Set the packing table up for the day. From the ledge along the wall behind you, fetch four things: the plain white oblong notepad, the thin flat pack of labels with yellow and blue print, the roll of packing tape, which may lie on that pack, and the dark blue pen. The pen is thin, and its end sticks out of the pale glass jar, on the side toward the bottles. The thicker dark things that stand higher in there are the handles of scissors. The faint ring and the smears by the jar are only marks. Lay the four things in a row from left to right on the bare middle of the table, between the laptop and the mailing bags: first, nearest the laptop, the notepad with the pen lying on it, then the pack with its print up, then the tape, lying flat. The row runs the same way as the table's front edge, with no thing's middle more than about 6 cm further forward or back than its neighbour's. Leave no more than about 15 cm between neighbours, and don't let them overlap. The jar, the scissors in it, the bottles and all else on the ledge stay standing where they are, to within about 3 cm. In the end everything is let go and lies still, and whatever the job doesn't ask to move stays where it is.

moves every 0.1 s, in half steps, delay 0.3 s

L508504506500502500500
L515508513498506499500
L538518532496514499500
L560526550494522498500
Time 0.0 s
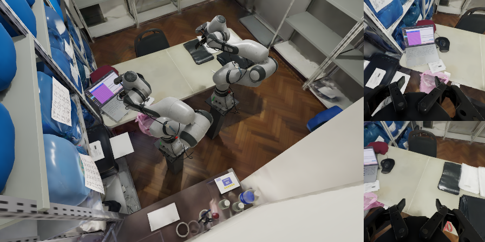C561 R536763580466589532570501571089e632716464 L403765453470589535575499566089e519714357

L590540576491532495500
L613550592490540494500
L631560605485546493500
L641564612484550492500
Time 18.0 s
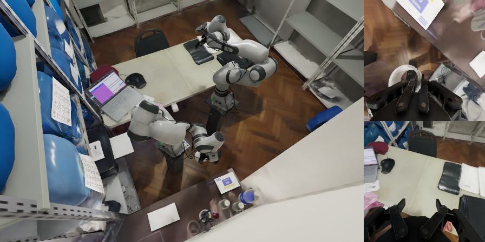C561 R536763580466589532570501571089e632716464 L534831352473596487454476415014e454697360

L492496678480464512490
L482500678481464505490
L477502677481462497490
L469508677486462491490
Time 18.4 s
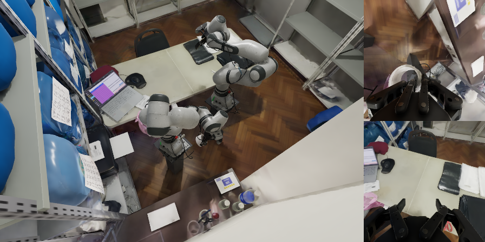C561 R536763580466589532570501571089e632716464 L537829384467591477476468408014e472692366

L468512679492460485490
L463516681497460479490
L461516681499462476490
L464516684503464474490
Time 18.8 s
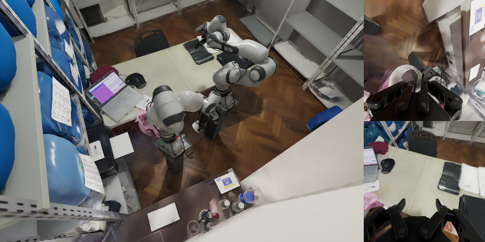C561 R536763580466589532570501571089e632716464 L534829411472590466496464407014e482689376

L467514686507464472490
L476516691510466472490
L480516695512470471490
L488518698514474470490
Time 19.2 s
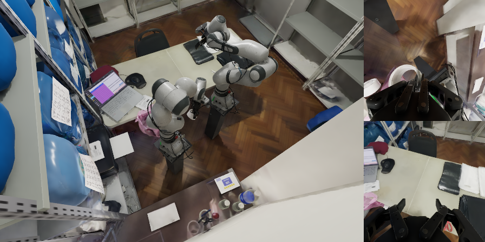C561 R536763580466589532570501571089e632716464 L525830445492593465517467407014e485687391

L495520702516476472490
L504522704519478474490
L511524708521480475490
L517528710521482478490
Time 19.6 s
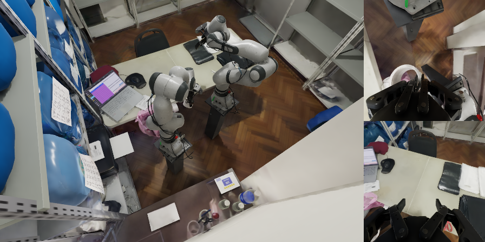C561 R536763580466589532570501571089e632716464 L519830471508596473530472409014e482687405

L520530713521482478490
L523534715522482480490
L525538716524480481490
L526542718525480482490
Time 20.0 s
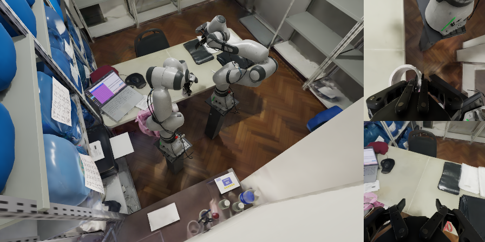C561 R536763580466589532570501571089e632716464 L516831502520597488541480411014e477690423

L528544719524478484490
L529550717524476484490
L532556717524476484490e487624630
L532560699523478485490e495626618
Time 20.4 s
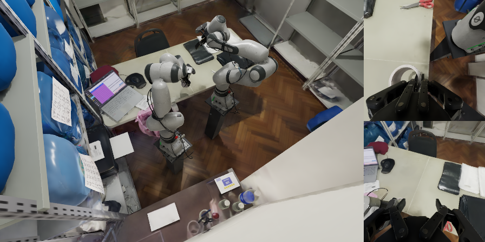C561 R536763580466589532570501571089e632716464 L515834534529596505550489414014e472698441

L532562683522480487490
L531556653517482489490
L530548629516484490490
L530536598512490492490
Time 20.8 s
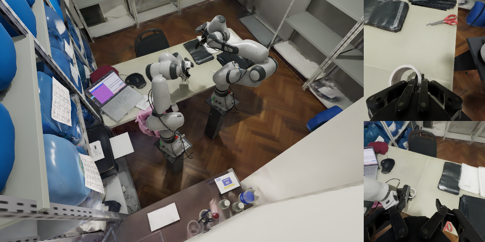C561 R536763580466589532570501571089e632716464 L515838564533592521560497420014e469712457

L528526573509492495490
L524518546505496497490
L522512529
L521514515
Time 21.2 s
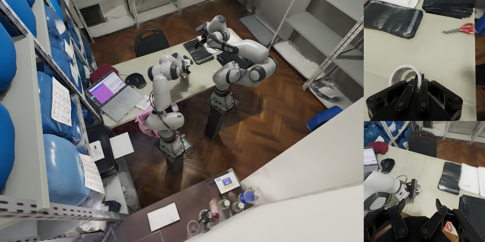C561 R536763580466589532570501571089e632716464 L516845584535588532567500426014e469726467

L521518510
L519526505
L518532507
L518536507
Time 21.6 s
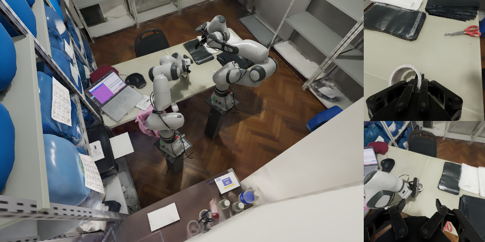C561 R536763580466589532570501571089e632716464 L517846587536587533568500427014e470729469

L519538508
L519536508
L519532508
L519524508
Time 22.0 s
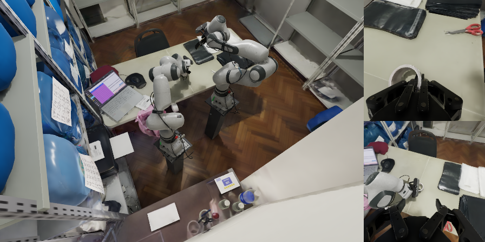C561 R536763580466589532570501571089e632716464 L517849587536587533568500427014e470731470

L519516508
L519510508
L519508508
L516508506
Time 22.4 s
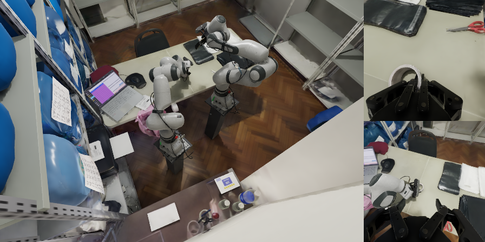C561 R536763580466589532570501571089e632716464 L517853587536587533569499427014e470733471

L510508503
L504508501
L501506498
L500506497
